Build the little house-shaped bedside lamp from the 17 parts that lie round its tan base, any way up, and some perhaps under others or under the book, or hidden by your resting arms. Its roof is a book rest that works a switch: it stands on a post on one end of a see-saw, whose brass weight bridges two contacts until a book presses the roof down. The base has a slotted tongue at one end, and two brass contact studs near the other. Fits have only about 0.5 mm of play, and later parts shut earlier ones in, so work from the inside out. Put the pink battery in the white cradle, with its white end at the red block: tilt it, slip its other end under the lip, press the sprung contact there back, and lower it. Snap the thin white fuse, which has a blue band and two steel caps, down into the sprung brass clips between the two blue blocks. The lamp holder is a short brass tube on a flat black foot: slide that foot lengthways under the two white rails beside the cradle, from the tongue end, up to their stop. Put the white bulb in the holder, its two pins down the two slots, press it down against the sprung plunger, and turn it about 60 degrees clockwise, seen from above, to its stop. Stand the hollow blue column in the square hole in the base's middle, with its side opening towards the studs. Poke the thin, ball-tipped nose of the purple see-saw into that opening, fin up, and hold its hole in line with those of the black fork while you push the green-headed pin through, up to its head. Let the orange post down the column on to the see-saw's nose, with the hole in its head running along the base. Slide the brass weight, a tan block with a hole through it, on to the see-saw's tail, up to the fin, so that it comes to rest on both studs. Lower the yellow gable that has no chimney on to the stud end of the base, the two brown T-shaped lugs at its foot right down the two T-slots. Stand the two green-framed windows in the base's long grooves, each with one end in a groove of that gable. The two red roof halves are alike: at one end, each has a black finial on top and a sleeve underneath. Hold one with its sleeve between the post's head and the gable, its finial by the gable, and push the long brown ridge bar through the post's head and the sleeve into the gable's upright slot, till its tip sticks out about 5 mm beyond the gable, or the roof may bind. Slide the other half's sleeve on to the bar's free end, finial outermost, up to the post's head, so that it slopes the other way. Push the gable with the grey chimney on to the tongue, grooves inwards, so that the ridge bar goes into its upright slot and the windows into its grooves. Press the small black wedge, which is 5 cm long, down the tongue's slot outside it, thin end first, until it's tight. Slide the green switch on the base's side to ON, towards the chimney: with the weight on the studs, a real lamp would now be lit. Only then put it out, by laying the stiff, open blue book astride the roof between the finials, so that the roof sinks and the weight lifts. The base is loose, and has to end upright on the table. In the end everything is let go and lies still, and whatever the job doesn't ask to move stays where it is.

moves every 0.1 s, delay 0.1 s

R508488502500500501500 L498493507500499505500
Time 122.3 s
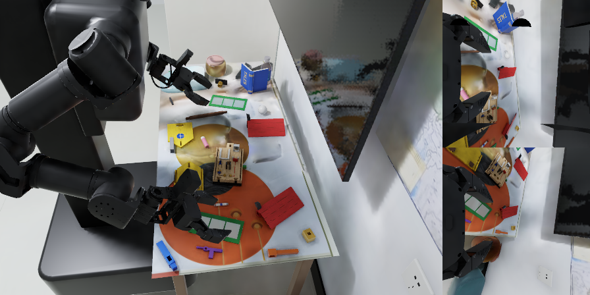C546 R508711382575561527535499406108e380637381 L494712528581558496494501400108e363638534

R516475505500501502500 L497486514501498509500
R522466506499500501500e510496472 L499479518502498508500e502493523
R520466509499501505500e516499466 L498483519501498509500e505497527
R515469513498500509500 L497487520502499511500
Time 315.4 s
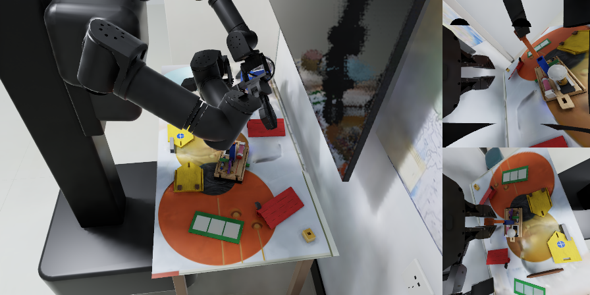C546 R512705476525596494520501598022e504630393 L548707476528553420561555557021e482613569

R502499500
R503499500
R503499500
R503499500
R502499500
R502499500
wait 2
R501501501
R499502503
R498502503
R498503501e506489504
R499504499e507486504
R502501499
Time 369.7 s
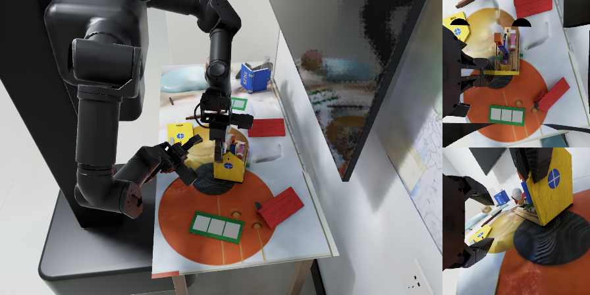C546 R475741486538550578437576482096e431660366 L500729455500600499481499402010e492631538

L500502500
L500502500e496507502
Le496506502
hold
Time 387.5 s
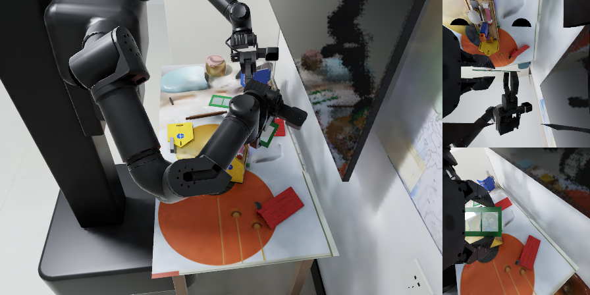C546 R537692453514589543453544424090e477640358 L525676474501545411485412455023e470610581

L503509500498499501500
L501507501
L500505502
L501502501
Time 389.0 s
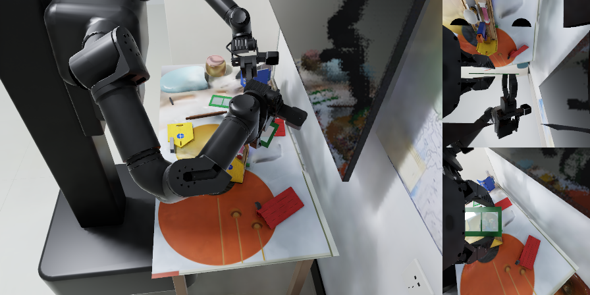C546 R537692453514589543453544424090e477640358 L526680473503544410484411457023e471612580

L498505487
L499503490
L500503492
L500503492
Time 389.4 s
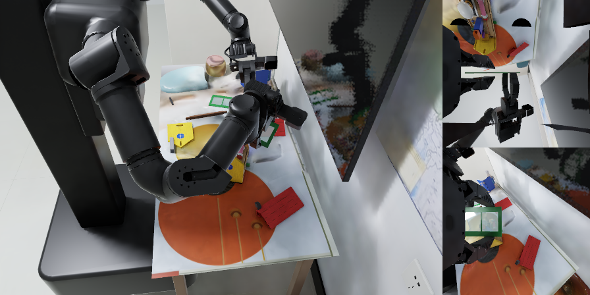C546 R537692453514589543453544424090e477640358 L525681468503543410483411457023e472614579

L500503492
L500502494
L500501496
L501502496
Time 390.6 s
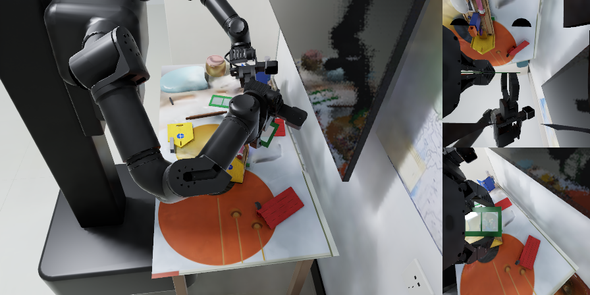C546 R538692453515589543453544424090e477640358 L526683464503543410483411457003e474615577

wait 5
R500501500500501500515
R500501500500501500515
R500500500500500500513
R500501500500500500507
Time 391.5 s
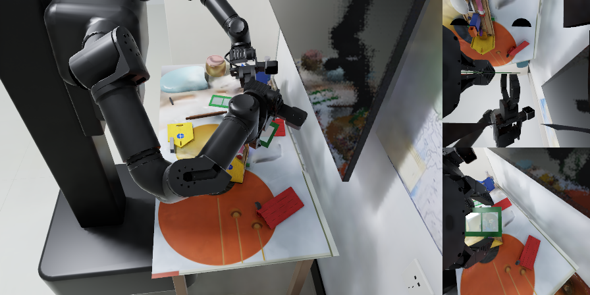C546 R538692453515589543452544424100e477640358 L526684464503543410483411457003e474615577

hold
hold
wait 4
R499496497
R498492496
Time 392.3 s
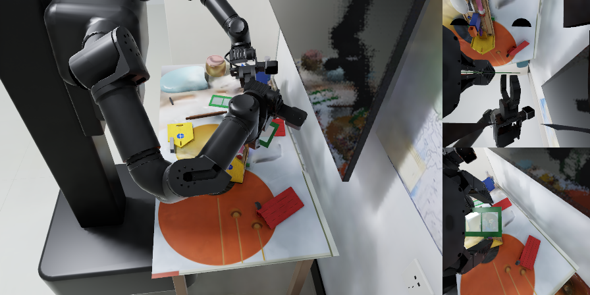C546 R538691453515589543452544424104e477640358 L526683464503543410483411457003e474615577

R497485492
R497481490
R497474487 L501487509501504497498
R496468485 L501474519503508493498
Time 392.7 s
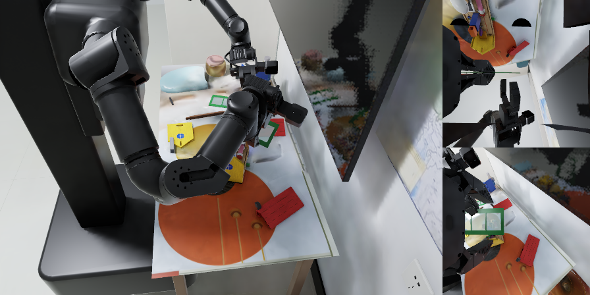C546 R536684449514589543452544424104e476636354 L524682465500543410481411458003e474614577

R489482480501498499500e490475475 L507479519504508490498
R481500476502497500500e479472468 L506490512503508490498
R475511472501497502500 L503497509503508491498
R471515482503495503500 L504499508503508491498
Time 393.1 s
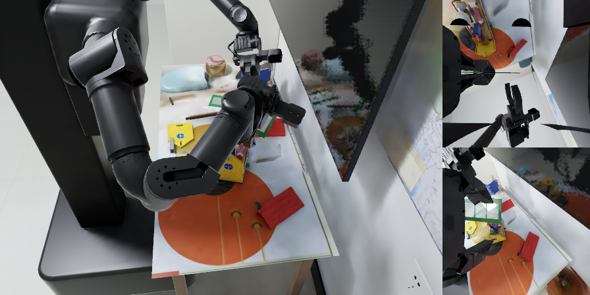C546 R531680442513588546454547425104e472628346 L525677470496547412466416457003e474610578

R468519489505494503500 L504501507503508491498
R467521492506493503500 L504502506503508492498
R467522495505493504500 L504503506504508492498
R468523499505493504500e487498494 L504505506504508492498
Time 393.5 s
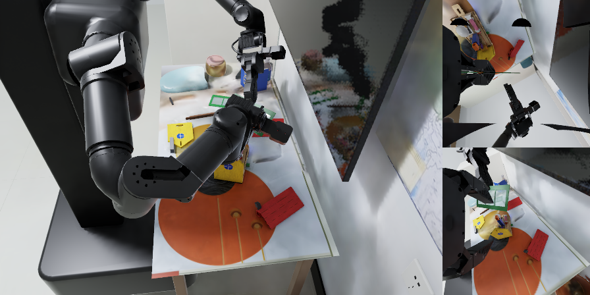C546 R518688439505583555460552425104e463621338 L526678473490553415449424459003e476608577

R467523502506493504500e488502497 L503506506503508492498
R469523504506493504500 L504507505503508491498
R470523506506493504500 L504507505503508491498
R470523509506493504500 L504507504503508492498
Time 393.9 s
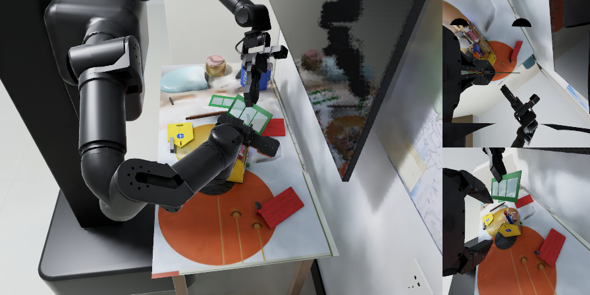C546 R507695441497578562465557426104e459622337 L526681475487557419437432462003e478607575

R471523511506493504500 L504508505503508492498
R472522513506493503500 L504508504503508491498
R472522514506493503500 L503509504503508491498
R473522517506493504500 L503509503503508492498
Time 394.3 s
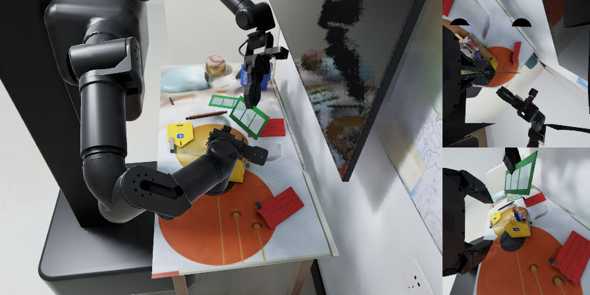C546 R496704446487572568470563428104e458628339 L526684477484562423425442468003e480606574

R475522519506493504500 L503510504504508492498
R477521520507494503500 L504510504504508492498
R480520522506494503500 L503511503503509492498
R482519525505494503500 L503512503503509491498
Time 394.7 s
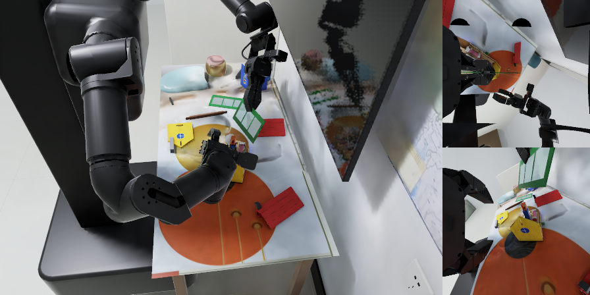C546 R486713453477565573474568431104e458637345 L527689478482568429416452476003e482606572

R484517527506495502500 L503513504503508491498
R490515530504496502500 L503513503503508492498
R495514532503496502500 L502514503503508492498
R498511534503497500500e505525530 L502515502503508492498
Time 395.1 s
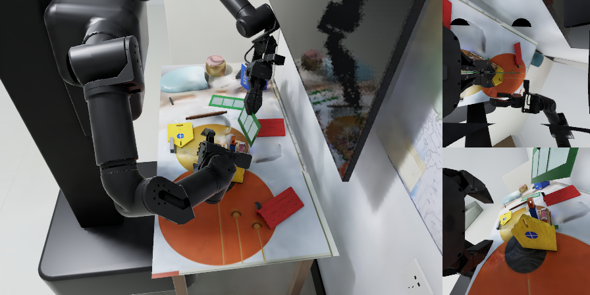C546 R480720464470559575476571434104e459647354 L528694479482573434408464485003e483606570

R500507519e500515518 L501520503504510491498
R499500507 L502523503504512489498
L501527503504512488498
L501530502505512488498
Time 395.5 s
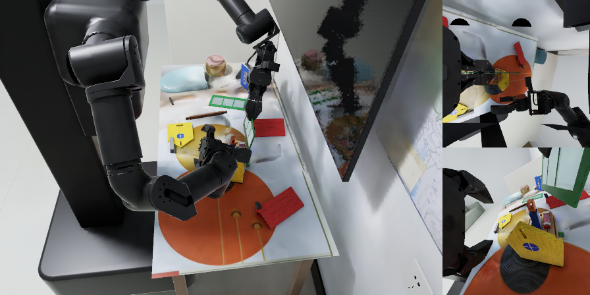C546 R480723471469558575477572435104e460653361 L528702480484579441402479499003e485608567

L501534500505512489498
L501534500504511490498e505516489
L500527501503507493498e502515493
L501521498501503496498
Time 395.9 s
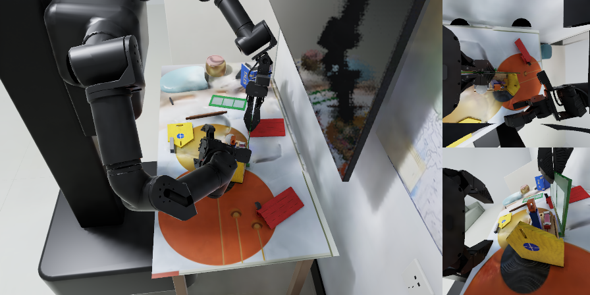C546 R480723471469558575477572435104e460653360 L528715481487585449401494515003e488612562

L502517496500502497498
L501516498501502498498
L501514499
L502511499500501498498
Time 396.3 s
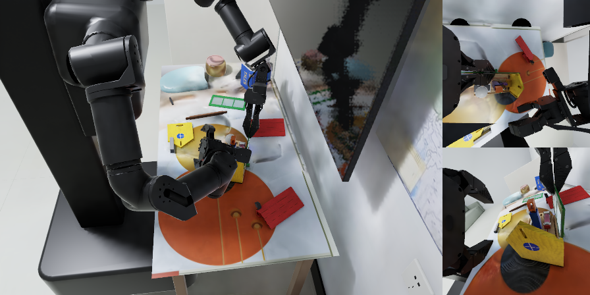C546 R480723471469558575477572435104e459653360 L528722479488586450402497519003e488616560

L502510500
L501508500501501499498
L501508500
L501507499500501499498
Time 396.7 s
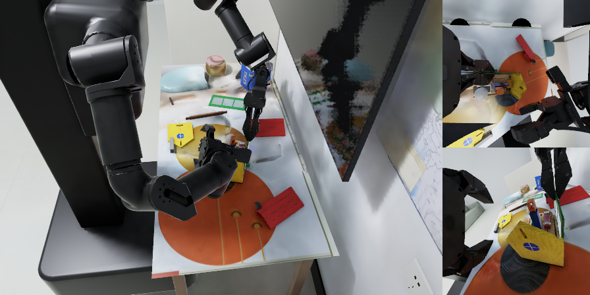C546 R480723471469558575477572435104e459652360 L528725479488586451402498520003e489618558

L501508500
L501506500500500498498
L502503501
hold
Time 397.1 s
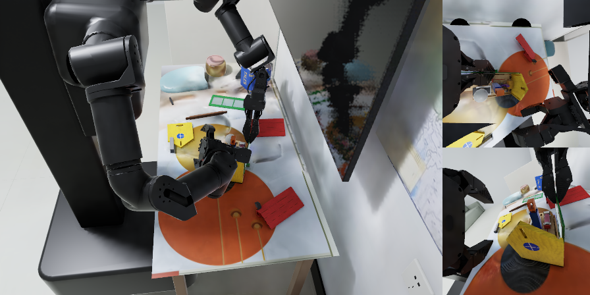C546 R480723471469558575477572435104e459652360 L528727478489586451402500521003e489620557

hold
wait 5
L498501500
L497502499
L494502498
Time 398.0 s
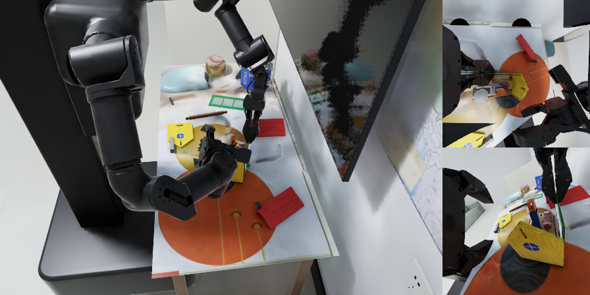C546 R480723471469558575477572435104e459652360 L528728479490586451402501520003e489620558

L494503498
L494503499
L494503499
L496503499
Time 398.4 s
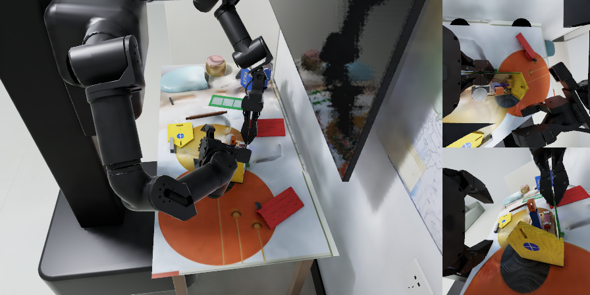C546 R480723471469558575477572435104e459652360 L527728478490586451402501520003e488620558

L497503499
L498503499
L499503499
L499502498
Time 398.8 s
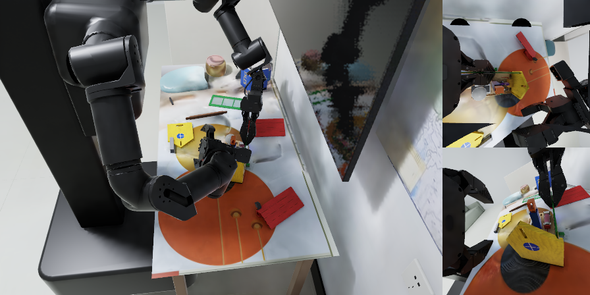C546 R480723471469558575477572435104e459652360 L526730478490587451402500520003e488620558

L499501498
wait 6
L501500500500499501498
L501500499
L500501499
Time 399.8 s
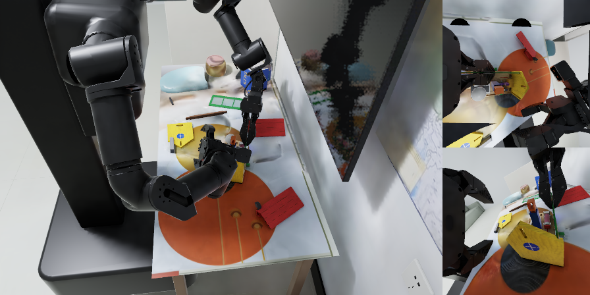C546 R480723471469558575477572435104e459652360 L526730478490587451402500520003e488621557

L500502499
L500502500
L500501499
L501502499
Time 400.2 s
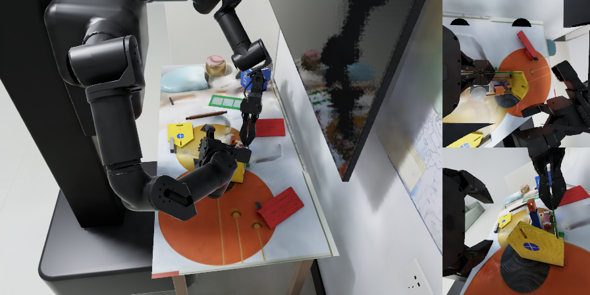C546 R480723471469558575477572435104e459652360 L525731478490587451402499520003e488622557

L501502499
hold
hold
hold
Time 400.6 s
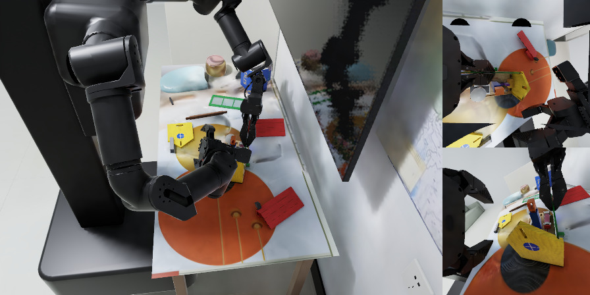C546 R480723471469558575477572435104e459652360 L526732478490587451402499520003e488622557

hold
L500501499
L500502499
L499503499
L499503499
L499502498
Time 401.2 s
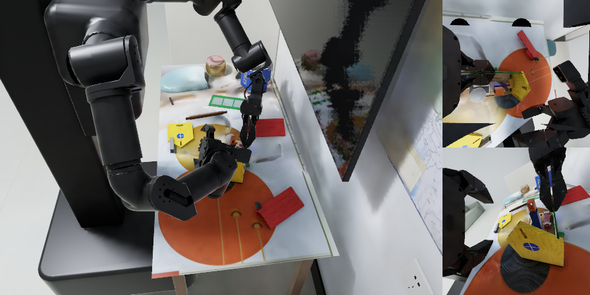C546 R480723471469558575477572435104e459652360 L526733478490586451402499520003e488623556

L499501497
L499500496
L499500496
L499500496
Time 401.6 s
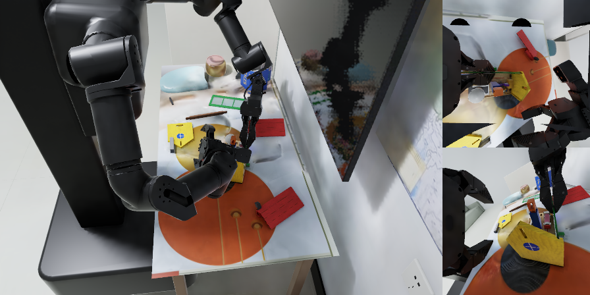C546 R480723471469558575477572435104e459652360 L526733477490587451402499520003e489623555

L499499496
L499499497
L499499497
L499499498
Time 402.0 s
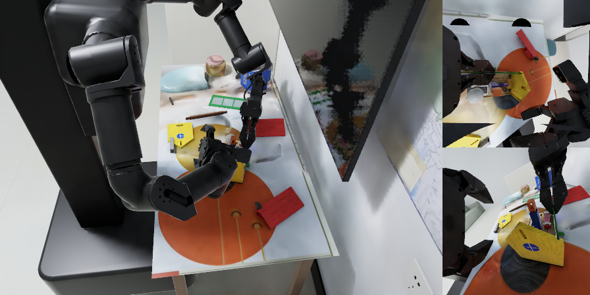C546 R480723471469558575477572435104e459652360 L525733476490587451402499520003e489623555

L499499498
hold
hold
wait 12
L500500500500499500515
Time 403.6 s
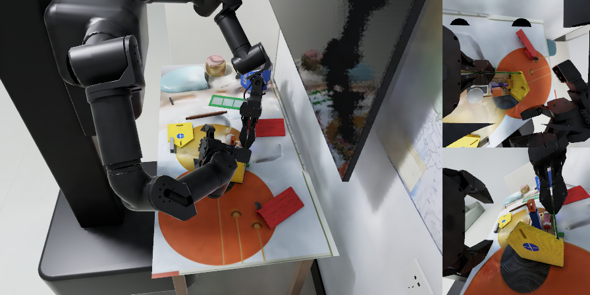C546 R480723471469558575477572435104e459652360 L525733476490587451402499520003e489623555

L500500500500499500515
L502502503501500499512
L504503506501499499505
L504503506
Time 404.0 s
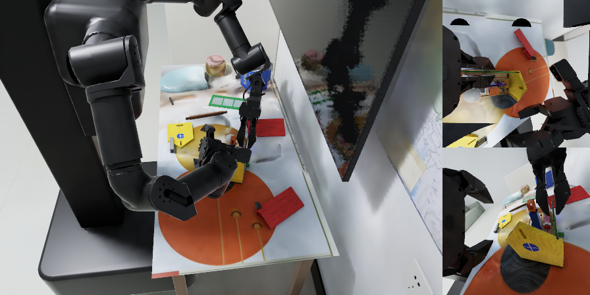C546 R480723471469558575477572435104e459652360 L524732474489586450402499520016e489623555

L503503506
L503504507
L503504507
L503504507
L503504507
L504500509
L503496511
L503487512
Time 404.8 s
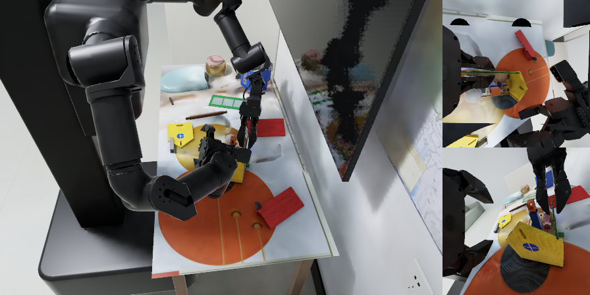C546 R480723471469558575477572435104e459652360 L525732475490586450402500519017e488622556

L503483513
L505476516
L504471519
L502481528503494501540
